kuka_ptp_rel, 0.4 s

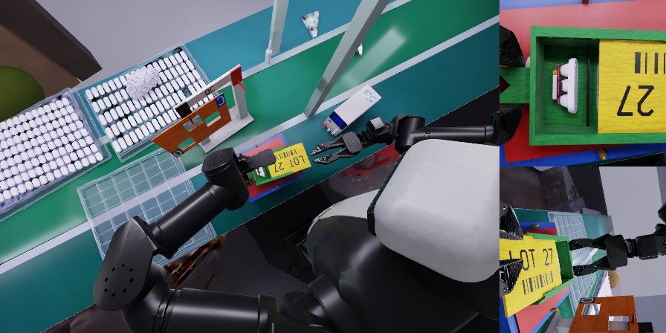R joints 29 -71 22 -116 -43 -24 36, 246 -113 189, 24 95 -19, 95 -27 -16, 20. L joints -95 53 -113 -130 35 55 -39, 335 136 132, -5 -19 -98, -97 24 0, 38. Camera 227 192 927, 16 -10 -98, -53 -85 0

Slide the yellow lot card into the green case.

R: PTP_REL {A1 1.04, A2 -2.35, A3 -5.35, A4 0.51, A5 7.08, A6 4.12, A7 -1.19}
L: GRIP(0.0)
